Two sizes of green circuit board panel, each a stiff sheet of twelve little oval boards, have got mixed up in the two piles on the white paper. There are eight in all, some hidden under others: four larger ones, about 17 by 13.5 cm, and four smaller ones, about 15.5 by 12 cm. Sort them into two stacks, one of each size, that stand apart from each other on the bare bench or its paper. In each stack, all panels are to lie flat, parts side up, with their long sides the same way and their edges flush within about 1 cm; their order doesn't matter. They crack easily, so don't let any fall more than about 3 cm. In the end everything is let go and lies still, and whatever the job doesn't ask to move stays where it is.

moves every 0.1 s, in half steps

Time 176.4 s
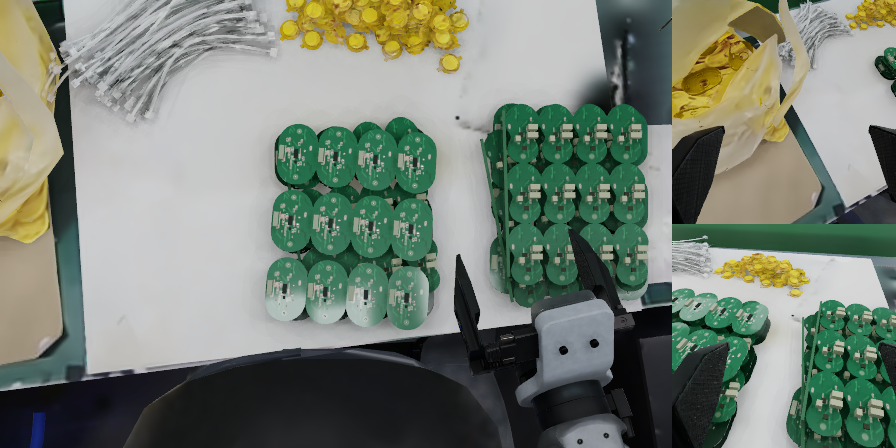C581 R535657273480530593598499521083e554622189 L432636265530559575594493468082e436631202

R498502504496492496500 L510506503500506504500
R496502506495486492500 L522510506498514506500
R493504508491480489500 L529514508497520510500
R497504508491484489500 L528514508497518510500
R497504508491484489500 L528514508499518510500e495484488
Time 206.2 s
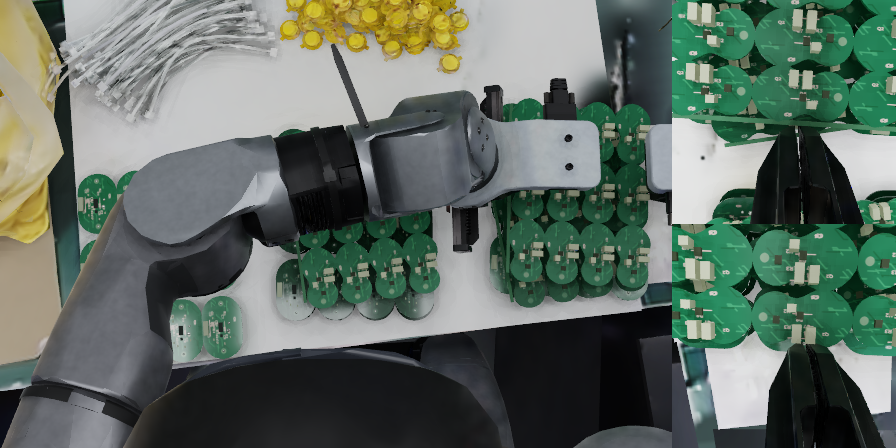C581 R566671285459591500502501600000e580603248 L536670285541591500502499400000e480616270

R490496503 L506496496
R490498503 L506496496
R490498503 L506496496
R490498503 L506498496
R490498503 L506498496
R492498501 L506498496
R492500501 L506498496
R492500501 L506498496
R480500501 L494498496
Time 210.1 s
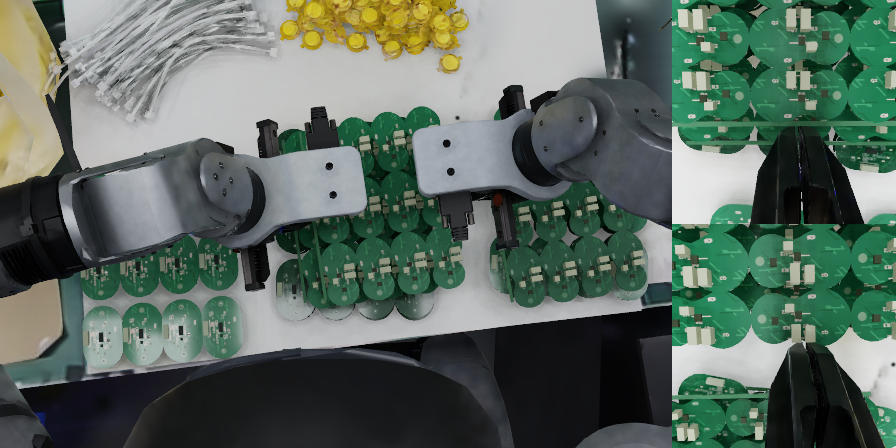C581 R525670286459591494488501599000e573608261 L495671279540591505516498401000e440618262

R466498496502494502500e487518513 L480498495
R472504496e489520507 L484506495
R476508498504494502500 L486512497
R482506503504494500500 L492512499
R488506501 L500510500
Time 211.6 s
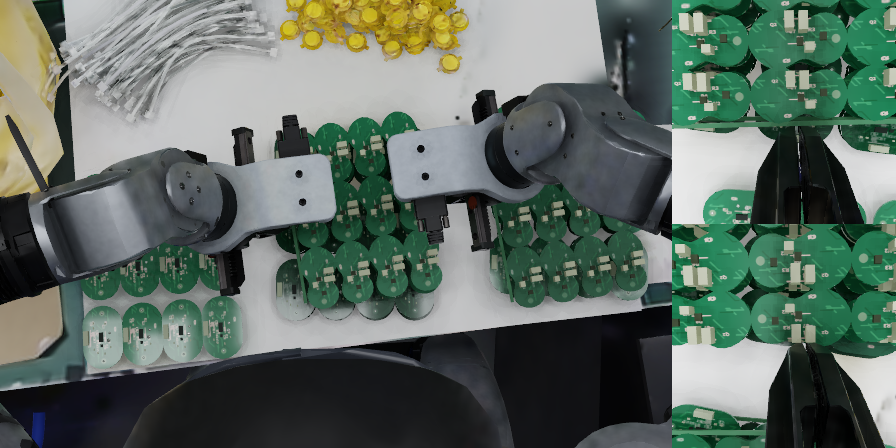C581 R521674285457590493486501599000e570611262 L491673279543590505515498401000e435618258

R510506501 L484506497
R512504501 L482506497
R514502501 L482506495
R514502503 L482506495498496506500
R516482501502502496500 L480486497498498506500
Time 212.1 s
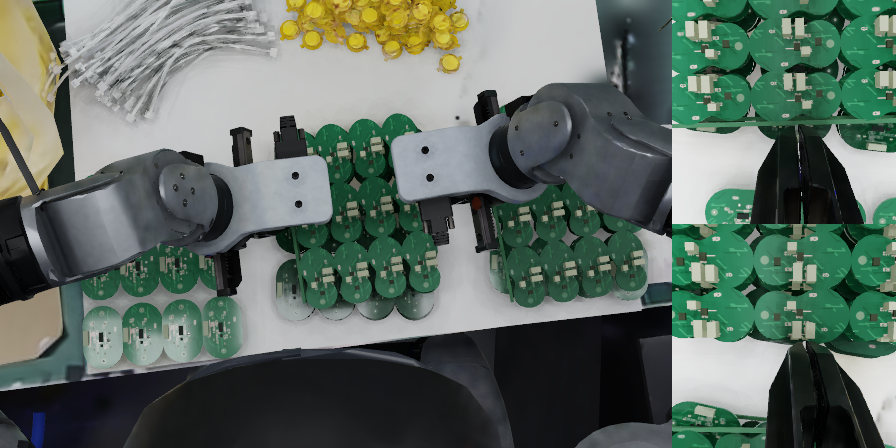C581 R521673285457590492484501599000e571611262 L491672279544590506514499401000e435617258

R518462499502504496500 L478466498498498506500
R514466501502504496500 L480472499498498506500
R506484502 L484490495496498506500
R504498502 L484506495496496506500
R506500504 L484508497498496506500
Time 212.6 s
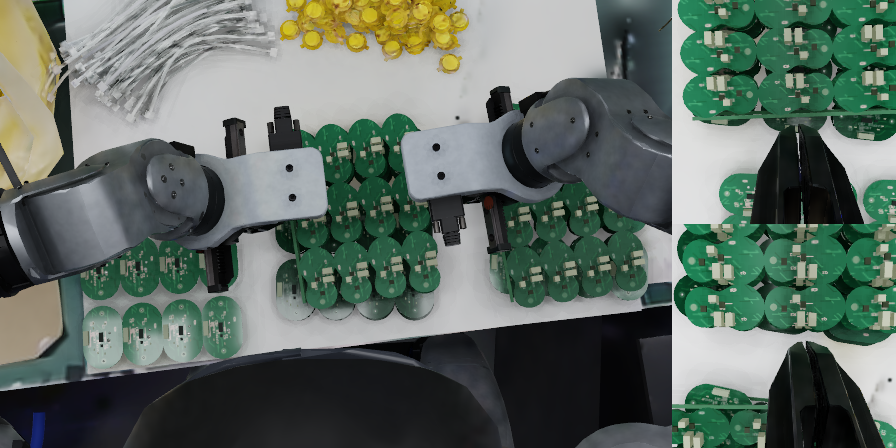C581 R523669284457590492485501599000e573608260 L490667279544590505513499401000e434614258

R506500504 L484508499498496506500
R508500507 L484508499498496506500
R506500504 L488506499498496506500
R506500504 L492506499
R504500504 L496504500
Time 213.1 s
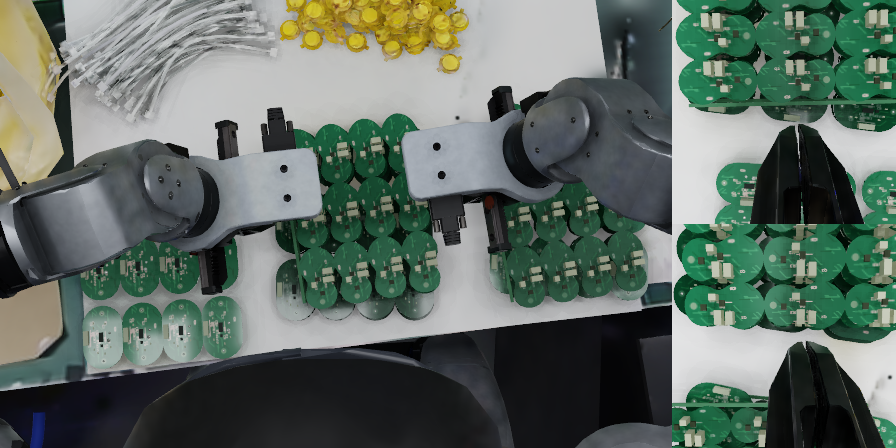C581 R523669285457590493486501599000e573608260 L488668278542591505515499401000e433614258

R502500504
R502502502
hold
hold
hold
R512500499 L512500501
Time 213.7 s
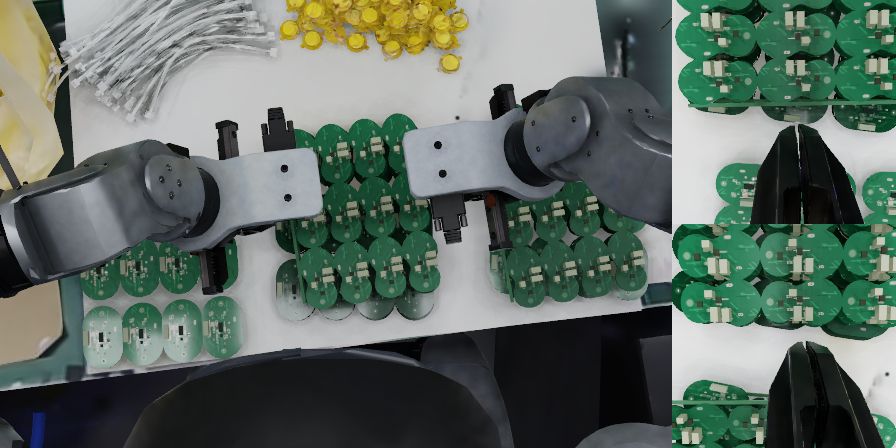C581 R523669285458590494486501599000e573608260 L489668278542591505515498401000e434615258

R524502500 L522500500
R532502498 L530500500
R532502498 L528498502
R534502498 L530498504
R534502498 L530500504
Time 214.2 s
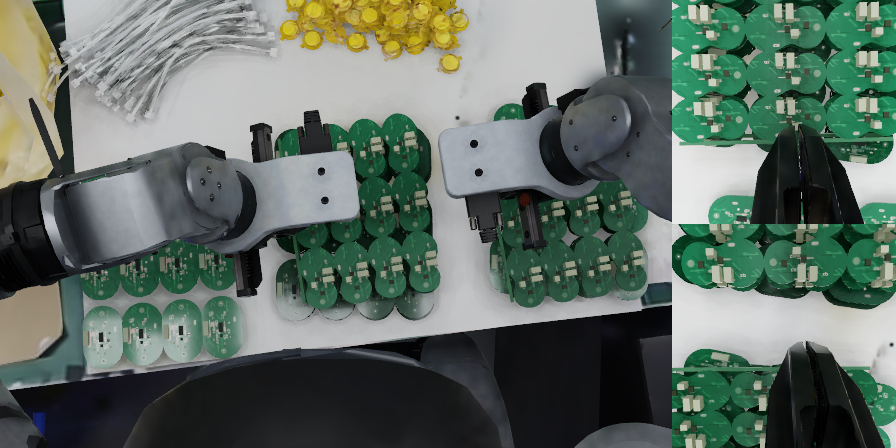C581 R530669285458591494486500599000e575606257 L495669278542591504515498401000e439618262

R534502498 L530500504
R526502498 L522500504
R526502498 L522498504
R530502498 L526498504
R536502499 L532498502
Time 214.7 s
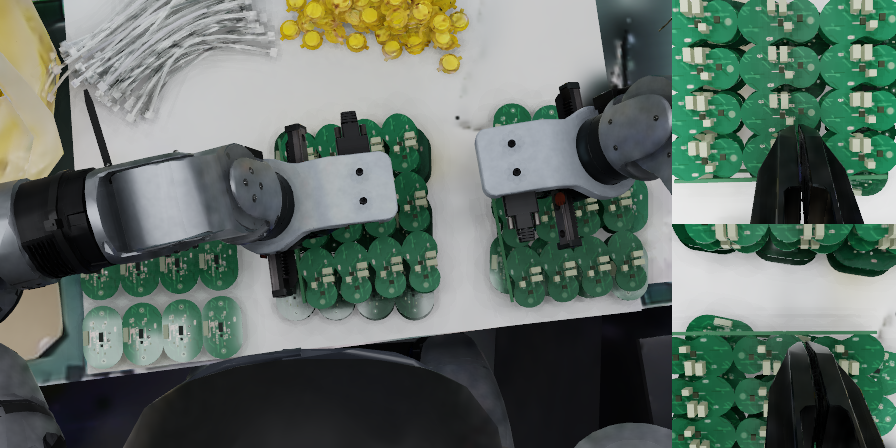C581 R536669286458590494486500599000e577604254 L502669278542591504515498401000e445620265

R536502499 L530498504
R534502498 L530498504
R536502499 L530498504e527492516
R536502499 L530498504e527488516
R530502498 L522502500
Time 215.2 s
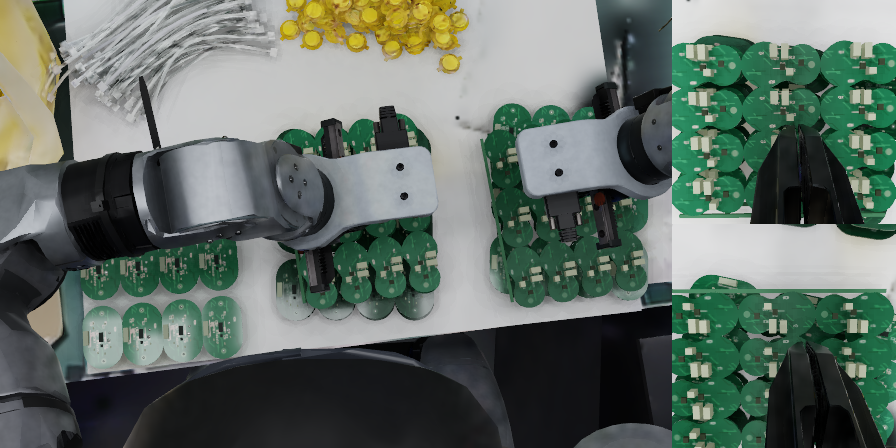C581 R543669286457590494486500599000e578603252 L508669279541591505515499401000e451621268

R530502498 L524504498
R532502496 L528502500
R536502497 L532500500
R538502499 L530500502
R538502499 L530498506e527486512
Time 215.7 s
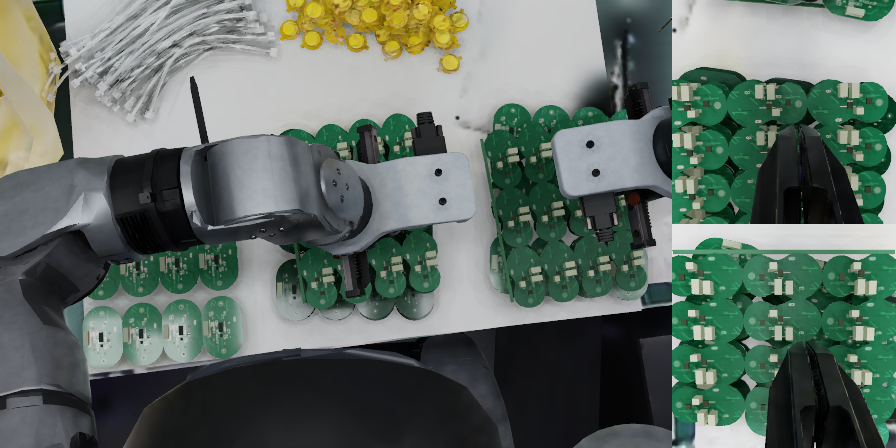C581 R550669286457590494485500599000e579603250 L515669278541591505515498401000e457622269

R540502499 L532498504e527484512
R538502497 L530500500
R534502498 L526502496
R530502498 L524500500
R530502498 L522500502
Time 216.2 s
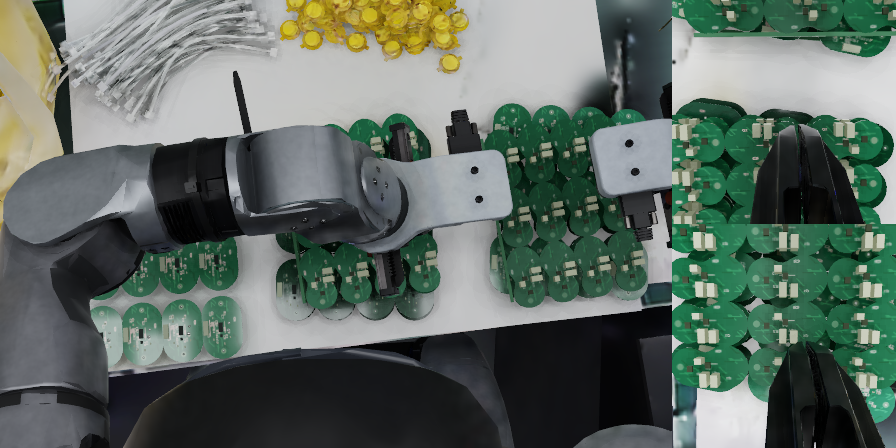C581 R556669286457590494485500599000e579603250 L521669278541591505515498401000e463620271

R526502496 L522500504
R524502496 L520500503
R520502497 L518498503e516486507
R520502497 L516498503e514484507
R518502497 L516500499
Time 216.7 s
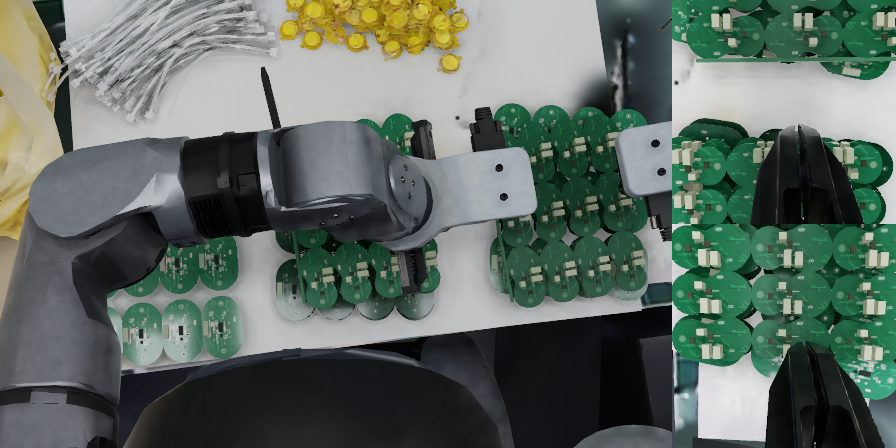C581 R561669286458591494485500599000e579604250 L525669279541591505516499401000e467619271

R516502495 L514502497
R514502497 L514500499
R512502497 L512498501
R510502497 L512498503502500500500
R510502497 L510498503
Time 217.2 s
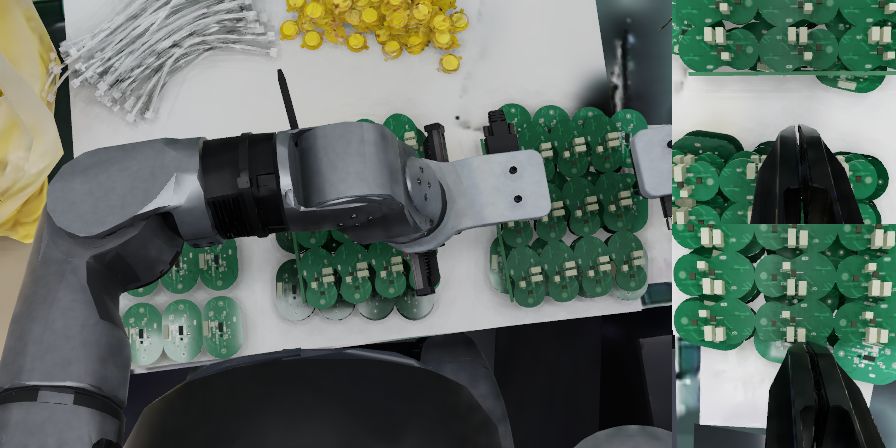C581 R564670286458591494484500599000e579604250 L527670278541591505516498401000e469619271

R510502497 L510498503
R510502497 L510496503
R510502497 L512496501
R508502497 L512498501
R510502499 L510498501
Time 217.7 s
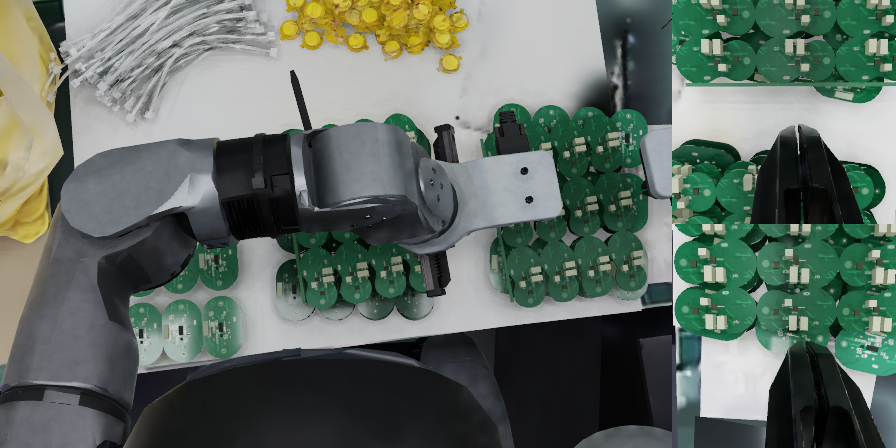C581 R565670286458591494484500599000e579605250 L529670278541591505516498401000e471619271

R510500499 L510496503
R510500497 L510498503
R510500497 L512498503
R506502496 L508498503
R504502498 L504498504
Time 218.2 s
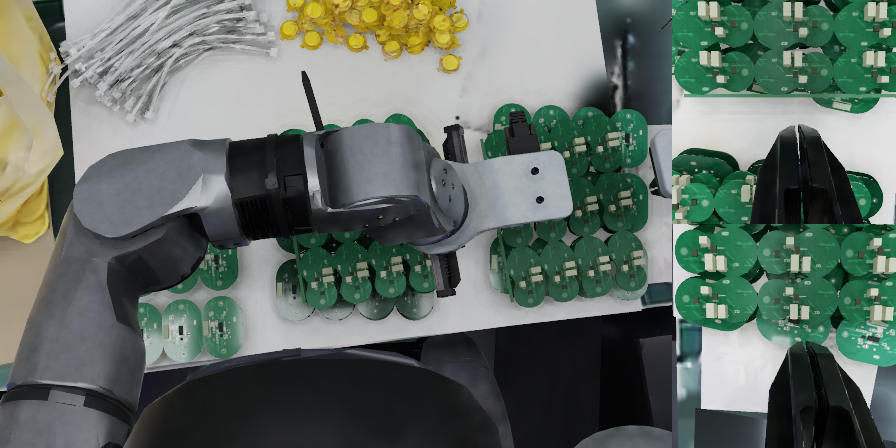C581 R567670286458591494484500599000e579606250 L531670278541591505516498401000e473618271

R502502496 L502496502
R502502496 L502498504
R502500496 L502498502
hold
hold
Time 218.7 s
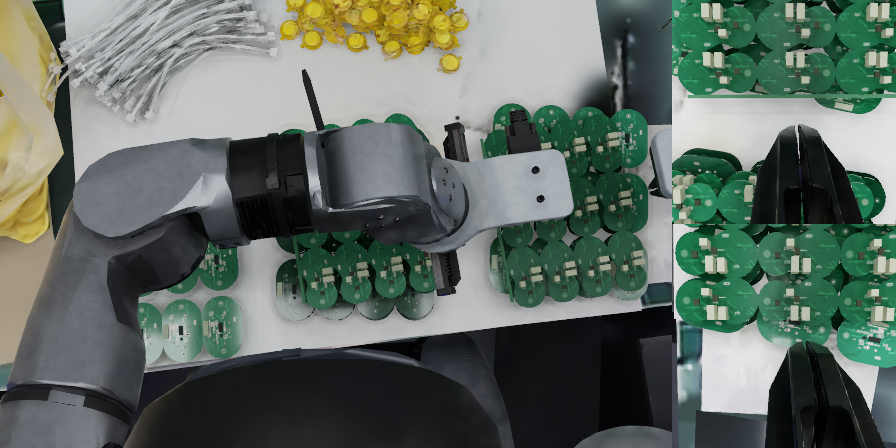C581 R567670286457590494485500599000e579606250 L531670279541591505516499401000e473618271

hold
R504500498
hold
hold
hold
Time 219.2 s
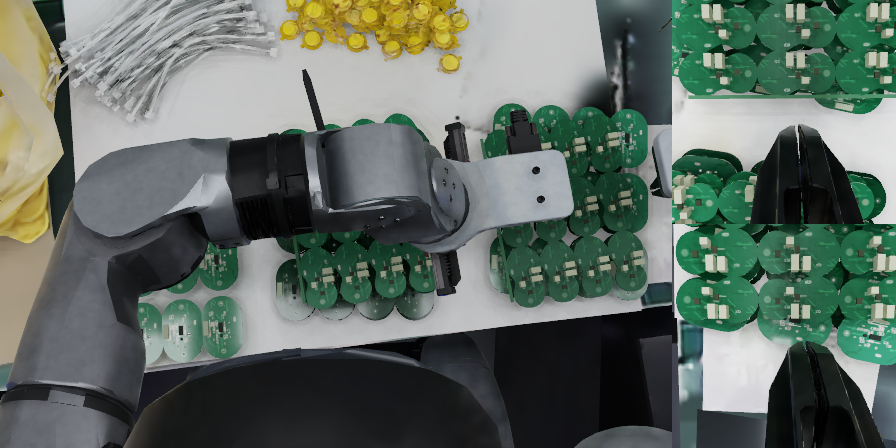C581 R567670286457590494486500599000e579606250 L531670279541591506516499401000e473618271

hold
R496512498 L504510500
R494524498 L508522501
R490532497 L512530501
R492532497 L506532500
R494530498 L504530502
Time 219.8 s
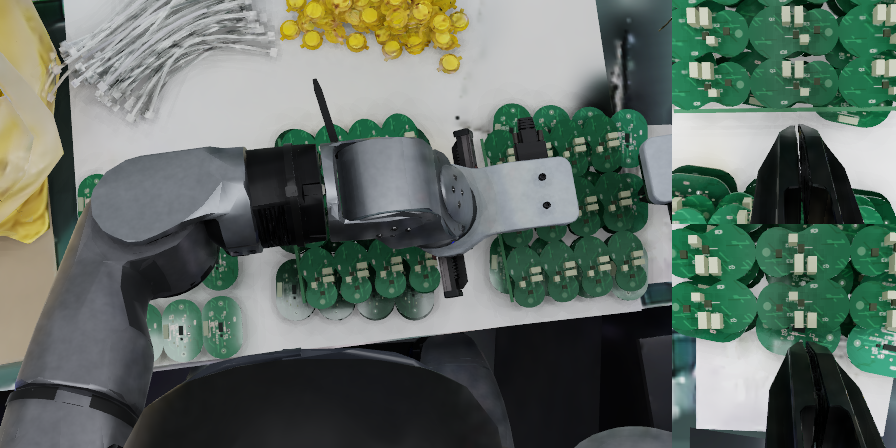C581 R566674285457590494486500599000e578608251 L533674279541591506515499401000e475620270

R496520498 L502520500
R494512498 L504512500
R492504497 L508506501
R486504497 L512504501
R482504495 L516502503
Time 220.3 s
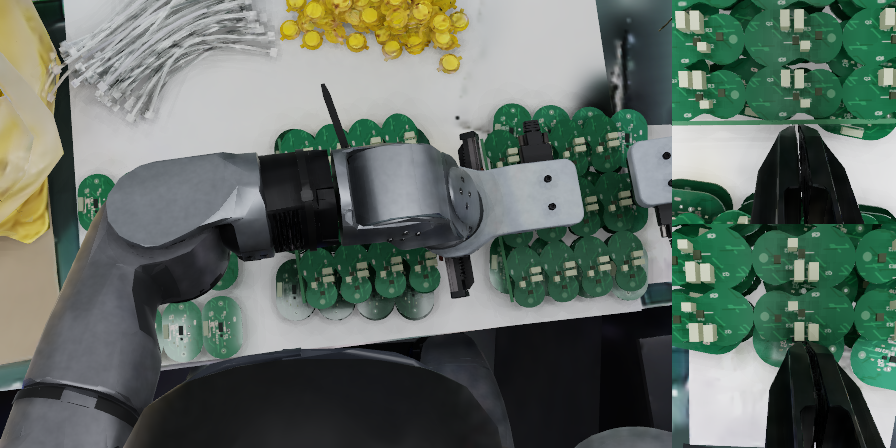C581 R564676285457590494487500599000e578609251 L534675279541591505515499401000e476620270

R486504495 L512502505
R490504497 L508500503
R490502497498494502500 L508498503
R490494497498494502500 L508488503
R490486497500494502500 L508480503
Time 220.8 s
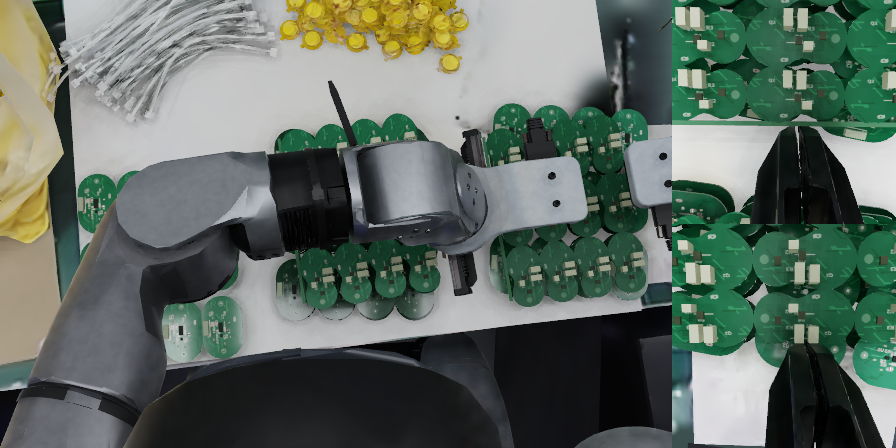C581 R564676285459591494487501599000e579608250 L534675279539592506516499401000e478619270

R490468499 L508462501
R488454503 L508450497
R486464505 L506462496
R483480507 L506480494
R485492507 L506492496
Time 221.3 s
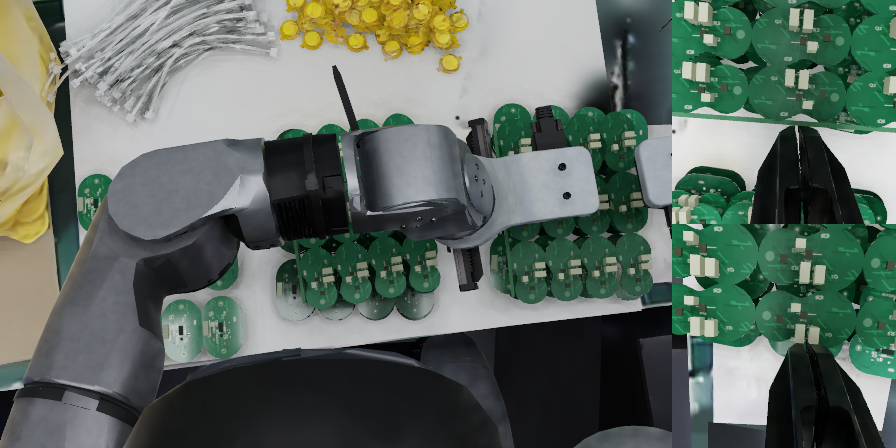C581 R565670284459591493487502599000e580604249 L534670280539592506516500401000e478617271

R487494507 L508492497
R487494507 L508494497
R487494507 L508494499
R487496507 L508494499
R490498505 L508496499
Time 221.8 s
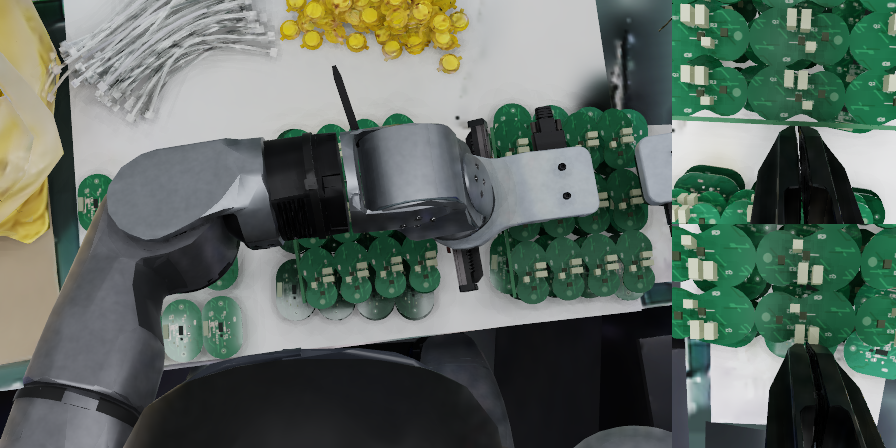C581 R564670284459591494487501599000e580603249 L534669279539592506516499401000e478617271

R490498503 L506496498
R492500501 L506496498
R492500501 L506496498
R492500499 L506496498
R492500499 L506496498
R480500501 L494498498
R468500500 L484498497
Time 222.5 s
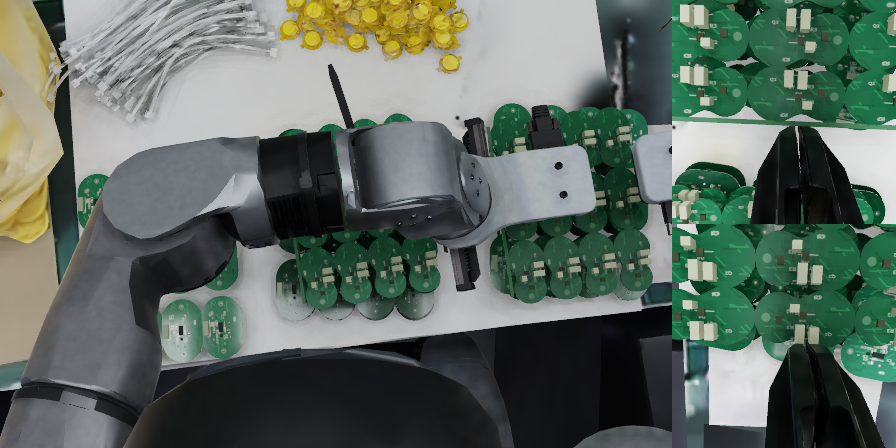C581 R563670285459591494487500599000e580603249 L533669280539592506516499401000e476617271

R460500499 L476498496
R460500497 L474498494
R460500497 L474498494
R460502497 L474498492
R460502497 L474498494
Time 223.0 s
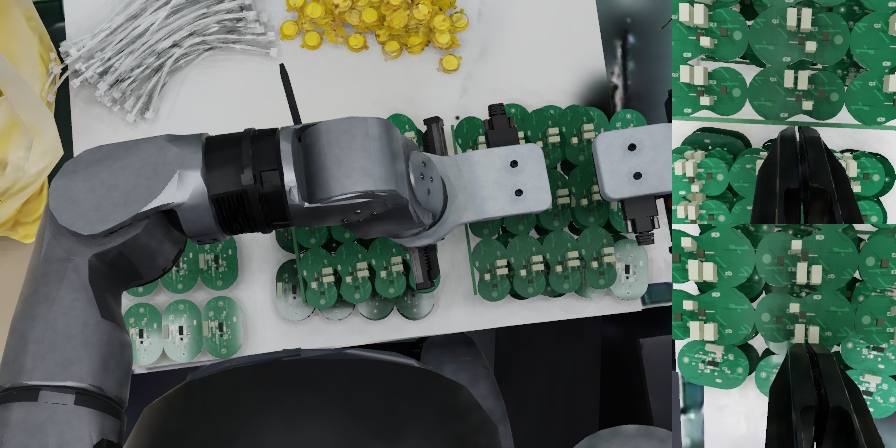C581 R556669285458591494487500599000e580602249 L526669280539592506517499401000e469618272

R468502498 L482498495
R468502496 L482498493
R464502495 L478498492
R458504497 L472498494
R458504497 L472500496
